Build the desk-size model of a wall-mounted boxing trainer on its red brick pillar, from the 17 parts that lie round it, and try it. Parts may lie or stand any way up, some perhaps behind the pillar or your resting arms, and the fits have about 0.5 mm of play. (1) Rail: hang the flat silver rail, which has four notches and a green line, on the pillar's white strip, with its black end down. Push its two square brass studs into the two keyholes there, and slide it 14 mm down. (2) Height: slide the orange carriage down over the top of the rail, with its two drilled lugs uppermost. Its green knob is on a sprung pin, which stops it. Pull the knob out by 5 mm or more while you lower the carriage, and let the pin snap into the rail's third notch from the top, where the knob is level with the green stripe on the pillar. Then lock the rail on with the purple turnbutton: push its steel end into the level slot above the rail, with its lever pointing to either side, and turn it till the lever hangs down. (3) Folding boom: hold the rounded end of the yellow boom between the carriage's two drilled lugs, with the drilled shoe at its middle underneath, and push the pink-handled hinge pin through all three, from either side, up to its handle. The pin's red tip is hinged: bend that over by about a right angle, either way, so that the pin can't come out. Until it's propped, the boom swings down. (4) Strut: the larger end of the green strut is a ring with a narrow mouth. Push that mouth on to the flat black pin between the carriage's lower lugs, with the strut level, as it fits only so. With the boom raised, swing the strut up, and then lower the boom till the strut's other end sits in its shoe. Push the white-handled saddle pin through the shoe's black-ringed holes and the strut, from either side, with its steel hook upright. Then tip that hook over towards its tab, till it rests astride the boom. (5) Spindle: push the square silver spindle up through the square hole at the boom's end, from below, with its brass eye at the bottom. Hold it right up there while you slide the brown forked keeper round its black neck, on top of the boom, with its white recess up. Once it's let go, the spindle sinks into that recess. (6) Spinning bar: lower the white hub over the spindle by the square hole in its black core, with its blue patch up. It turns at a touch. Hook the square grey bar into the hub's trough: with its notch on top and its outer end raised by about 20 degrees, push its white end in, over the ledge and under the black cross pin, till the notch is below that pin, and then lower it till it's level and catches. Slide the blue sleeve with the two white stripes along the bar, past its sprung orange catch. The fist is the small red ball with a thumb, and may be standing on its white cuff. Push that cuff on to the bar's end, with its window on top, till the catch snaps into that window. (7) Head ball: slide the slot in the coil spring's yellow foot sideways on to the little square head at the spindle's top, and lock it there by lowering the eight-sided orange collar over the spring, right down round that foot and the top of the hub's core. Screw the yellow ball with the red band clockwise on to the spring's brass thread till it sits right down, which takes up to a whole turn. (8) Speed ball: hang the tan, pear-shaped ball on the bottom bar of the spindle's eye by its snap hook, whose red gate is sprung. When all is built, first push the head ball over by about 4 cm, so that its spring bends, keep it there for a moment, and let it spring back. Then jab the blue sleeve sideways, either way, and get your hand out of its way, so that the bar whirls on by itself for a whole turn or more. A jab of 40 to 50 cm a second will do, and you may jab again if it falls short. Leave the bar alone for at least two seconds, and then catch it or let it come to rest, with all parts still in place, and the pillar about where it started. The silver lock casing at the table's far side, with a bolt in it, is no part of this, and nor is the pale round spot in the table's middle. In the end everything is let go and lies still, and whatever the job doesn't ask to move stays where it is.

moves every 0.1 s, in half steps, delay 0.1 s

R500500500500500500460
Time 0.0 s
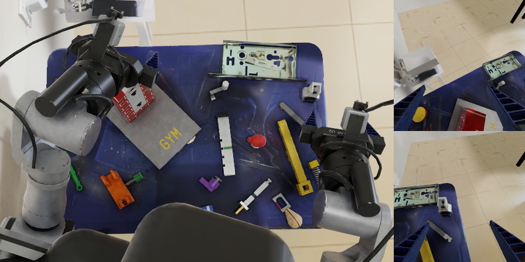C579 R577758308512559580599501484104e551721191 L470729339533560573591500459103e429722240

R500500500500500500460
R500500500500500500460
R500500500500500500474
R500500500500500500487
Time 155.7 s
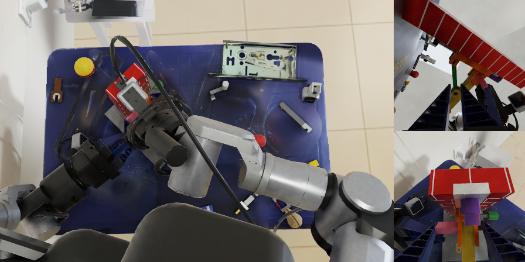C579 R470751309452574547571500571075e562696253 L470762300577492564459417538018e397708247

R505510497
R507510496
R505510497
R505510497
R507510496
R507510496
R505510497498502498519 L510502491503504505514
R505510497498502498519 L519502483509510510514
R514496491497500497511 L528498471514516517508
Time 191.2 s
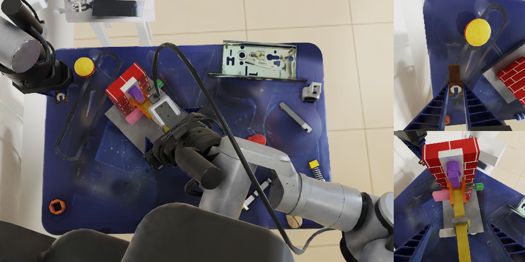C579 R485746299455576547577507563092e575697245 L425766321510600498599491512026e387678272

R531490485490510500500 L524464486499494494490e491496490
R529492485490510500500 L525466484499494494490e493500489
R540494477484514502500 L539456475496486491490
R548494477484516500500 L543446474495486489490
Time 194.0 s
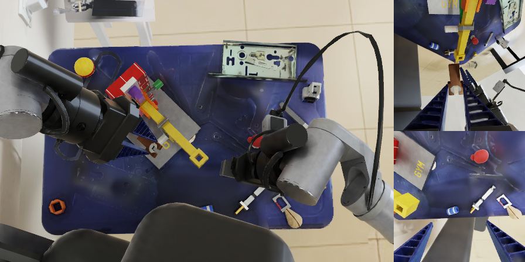C579 R526752271474596504594527481092e594690232 L482720283557582488555473579026e382676266

R525524476475526498500 L507498494e506516499
R522530472473528500500
R519532475473528500500e505500493
R511538477473528500500e498502500
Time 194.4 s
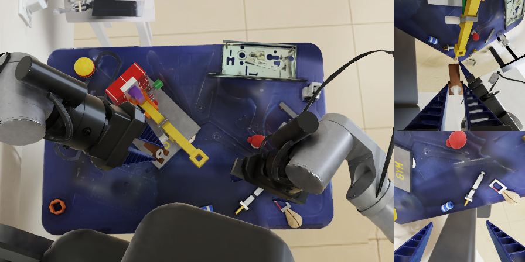C579 R530757266474596491589521459092e594692230 L484720281558580487554474580026e383679266

R507542478473526498500
R499544478473524500500
R496542481475522499500
R494532485482516500500
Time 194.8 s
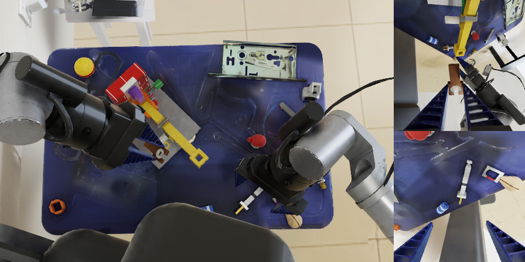C579 R531766262471593478579511440092e592694230 L484720282558580487554474580026e383679266

R491524490487512499500
R490522492490510500500
R492520494490508500500
R494516493492506500500
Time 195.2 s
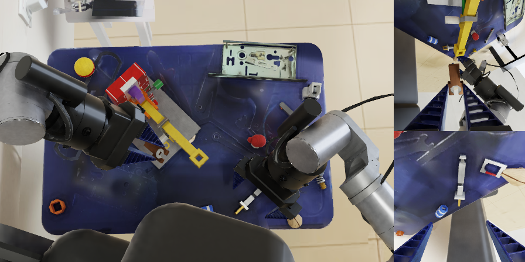C579 R530771260469591473574505433092e589696231 L484720282558580487554474580026e383679266

R494512493494506499500
R495512495494506499500e497498505
R495512495494504501500e497498507
R497512497496504501500
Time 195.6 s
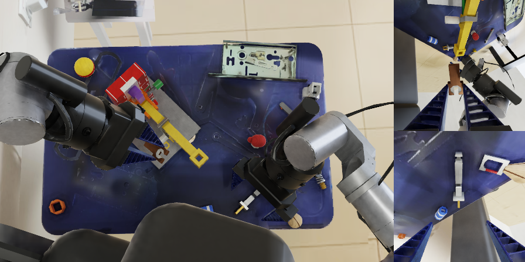C579 R529773259468590470571501429092e588697232 L484720282558580487554474580026e383679266

R495510497496504499500
R495506497
hold
hold
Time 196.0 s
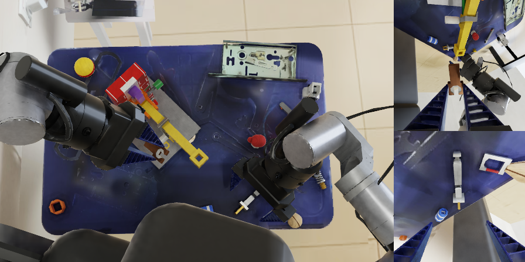C579 R528775259468589468569500428092e587698232 L484720282558580487554474580026e383679266

hold
hold
R494514493500500502460
R489528488500500502460
R488534482498500500460
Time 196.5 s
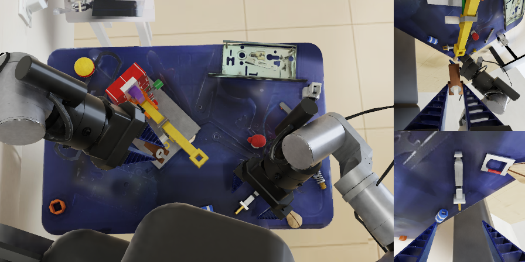C579 R528776259467589469569500428068e587698232 L484720282558580487554474580026e383679266

R489532486498500500465
R490528490500500500478
R492522492500500500492
R494512493
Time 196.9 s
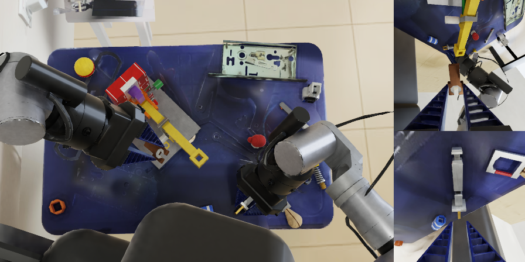C579 R525782256467589468569500428025e585701231 L484720282558580487554474580026e383679266

R497510495
R495512495
R494514493
R494514493
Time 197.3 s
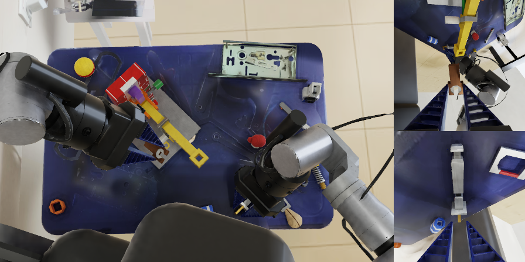C579 R524785256467589468569500428024e584702230 L484720282558580487554474580026e383679266

R494514493
R497510495
R500504498
R500502500
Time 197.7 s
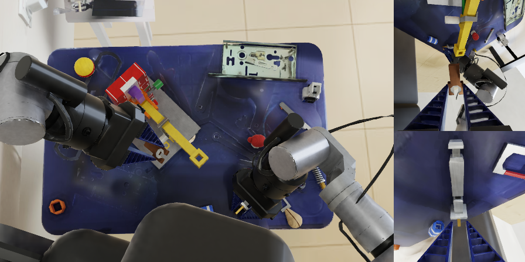C579 R524787255467589468569500428024e583703230 L484720282558580487554474580026e383679266

hold
hold
R498500498500500500476
R500500498500500500476
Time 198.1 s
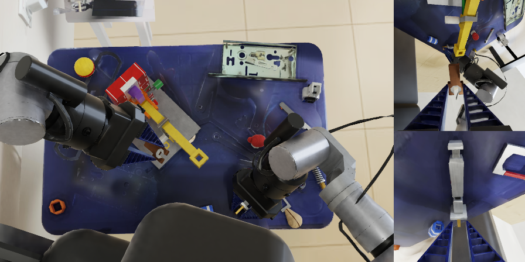C579 R524787255467589468569500428017e583703230 L484720282558580487554474580026e383679266

R500500498500500500491
hold
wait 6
R500486502
R500474502
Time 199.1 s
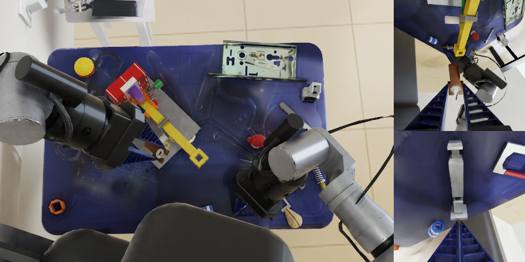C579 R524787254467589468569500428005e583703230 L484720282558580487554474580026e383679266

R498460511510494500496
R500452516518490498496
R499466523526484498497
R500484527530482497496
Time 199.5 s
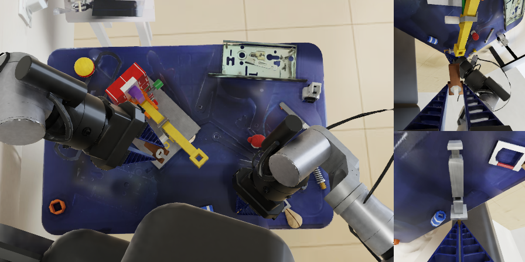C579 R524779256470592474573505432005e587700229 L484720282558580487554474580026e383679266

R497492521531480499496
R496496519531478499496
R498496519531478499496
R496496519529478500496
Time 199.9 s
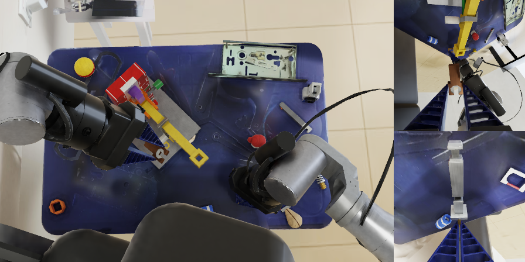C579 R524778262474596493582518446005e590698227 L484720282558580487554474580026e383679266

R494498518529478500496
R492500518529476502496
R491502514528476504497
R491504514528478504497
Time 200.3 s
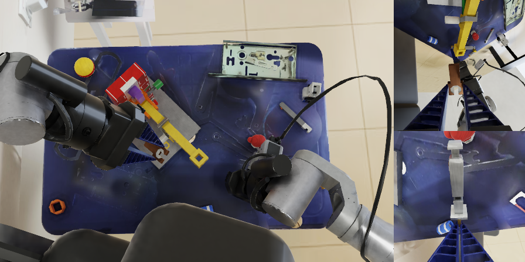C579 R523778266474596510590528466005e593698223 L484720282558580487554474580026e383679266

R491506512528478504496
R489506513526476506496
R487508513526478506496
R487510513528480506497e504508464
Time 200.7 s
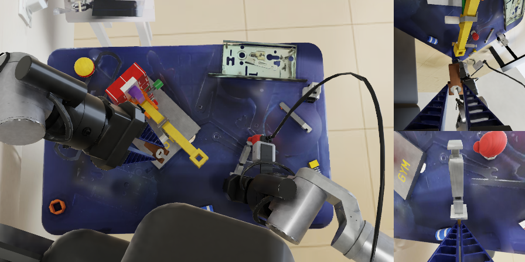C579 R521779270467591525592537489005e595697218 L484720282558580487554474580026e383679266

R483510508528478506496e504508462
R486510511528480506496
R486514511528482506496
R488516511528482506496
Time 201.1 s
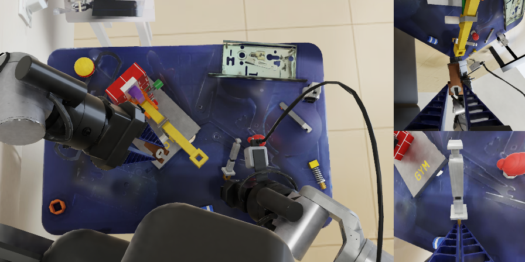C579 R517780274458582539590541513005e596698211 L484720282558580487554474580026e383679266

R486514509530482504496
R486514509531484501496
R481512506531482501496
R481512508531482501497
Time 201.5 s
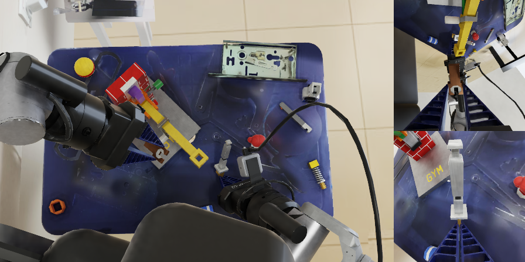C579 R514782276449570550586537535005e594701205 L484720282558580487554474580026e383679266

R482512510531484499497
R481512508530484497496
R480508513530484497496
R483508514530486497497
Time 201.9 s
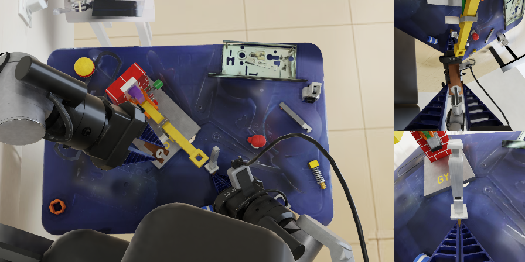C579 R509784278442557558580526554005e591704200 L484720282558580487554474580026e383679266

R492506510518494498497
R495506507514494497496
R489500513520490497497
R490504509520492497497
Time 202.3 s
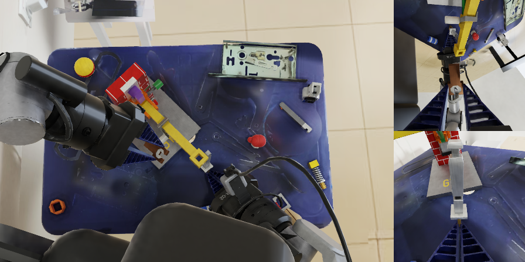C579 R506785280438549562575515564005e587708198 L484720282558580487554474580026e383679266

R497506507512496497496
R497502507510496498497
R492494510516492498497
R490494509516492498497
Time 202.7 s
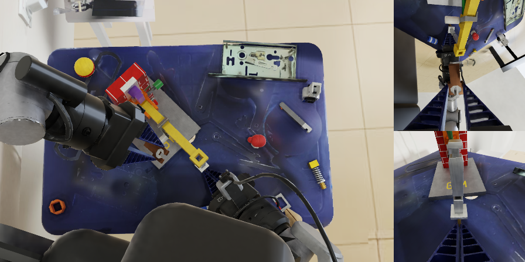C579 R504785281435543563572506569005e584710197 L484720282558580487554474580026e383679266

R495498507512496497497
R499498506
R503500503
R503500505
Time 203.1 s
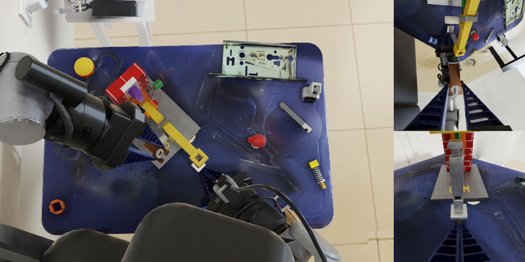C579 R502784281434539564570501572005e582711196 L484720282558580487554474580026e383679266

R503500503
R503500503
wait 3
R500496500
R498492500
R500492500
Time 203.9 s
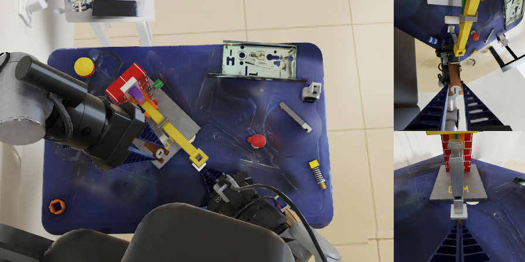C579 R503784282434539564570501571005e582711196 L484720282558580488554474580026e383679266

R500494500
R500494500
R500492498
R502490498
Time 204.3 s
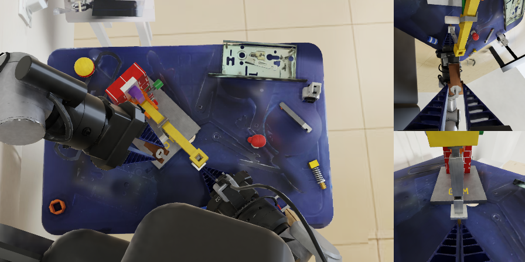C579 R503782282434539564570500571005e582711196 L484720282558580488554474580026e383679266

R500486498
R500490500
R500494498
R500494498
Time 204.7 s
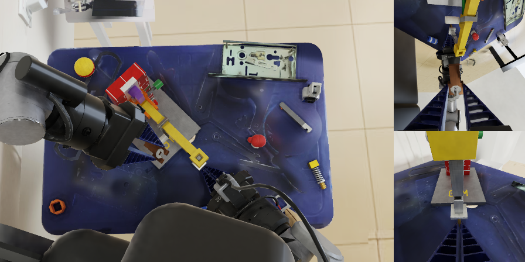C579 R503780282434539564570500571005e584710195 L484720282558580488554474580026e383679266

R498490498
R500488498
R500486498
R498490498
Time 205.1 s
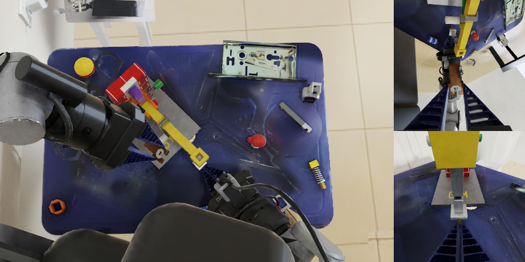C579 R503778282434539565570500571005e585709195 L484720282558580488554474580026e383679266

R498490498
R498486498
R498484498
R498484498
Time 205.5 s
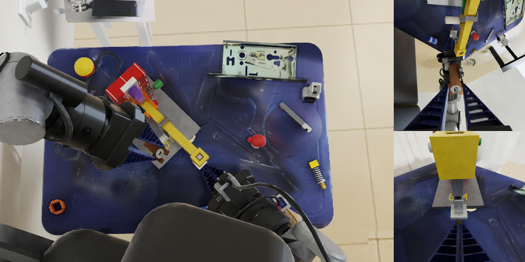C579 R503776282434539565570500571005e586708195 L484720282558580488554474580026e383679266

R498488498
R498488498
R498486498
R498484498
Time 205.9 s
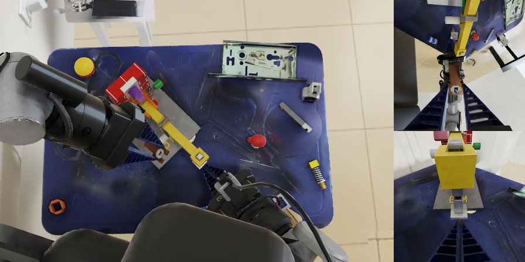C579 R503774282434539565570500571005e587707195 L484720282558580488554474580026e383679266

R498484498
R498486498
R498486498
R498486498
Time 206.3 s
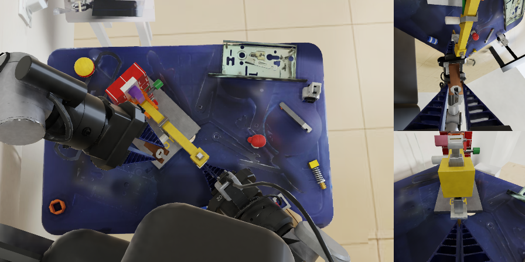C579 R503771282434539565570500571005e588706195 L484720282558580488554474580026e383679266

R498484498
R498484498
R498488498
R497488497
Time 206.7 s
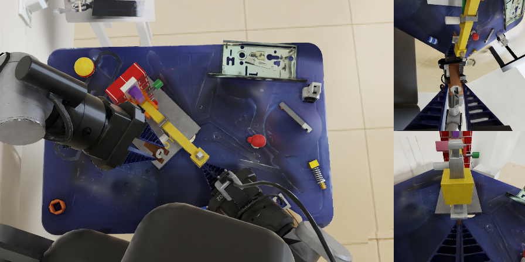C579 R503768282434539565570500571005e590705195 L484720282558580488554474580026e383679266

R497486497
R498484498
R498484498
R498486498
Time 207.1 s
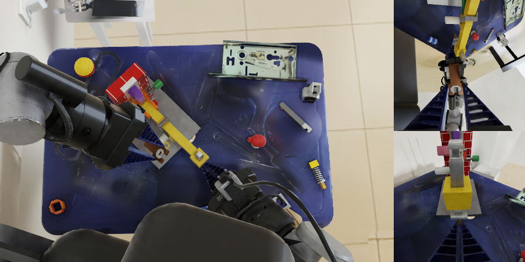C579 R503766282434539564570500571005e591704195 L484720282558580488554474580026e383679266

R498486498
R498486500
R498484500
R500484498
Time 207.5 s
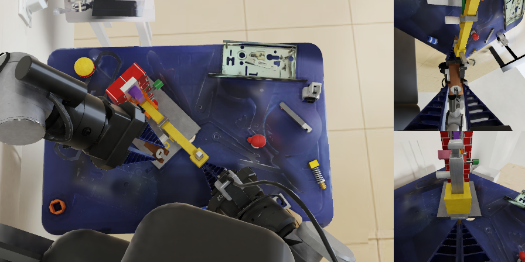C579 R503763282434539564570500571005e592703195 L484720282558580488554474580026e383679266

R500488498
R500488500498500498497
R502486500497500495496
R499484496495498495497
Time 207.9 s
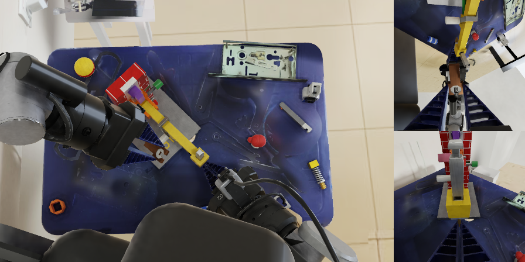C579 R503761282435541564570500571005e593702196 L484720282558580488554474580026e383679266

R497486495495498497496
R497488497497500497497
R497490497495500497497
R499490496
